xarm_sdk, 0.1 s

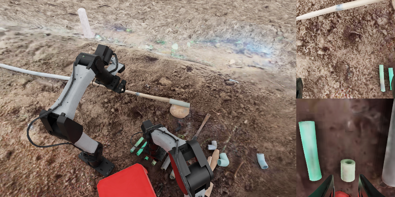R 170 15 392, -4 -3 -100, 0 -100 3, 29. L 278 313 670, 45 1 -89, 2 -100 -1, 98. Camera -143 -142 1254, 56 35 -75, 53 -85 0
right.set_servo_cartesian([170.2, 15.3, 391.8, 178.5, 2.2, 0.0])
right.set_gripper_position(252)
left.set_servo_cartesian([278.4, 312.9, 670.5, -179.6, -26.6, 1.0])
left.set_gripper_position(847)

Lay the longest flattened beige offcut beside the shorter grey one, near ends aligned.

right.set_servo_cartesian([184.8, 7.9, 439.9, 178.0, 1.2, 0.1])
right.set_gripper_position(249)
left.set_servo_cartesian([278.4, 312.6, 670.8, -179.7, -26.7, 1.0])
left.set_gripper_position(850)
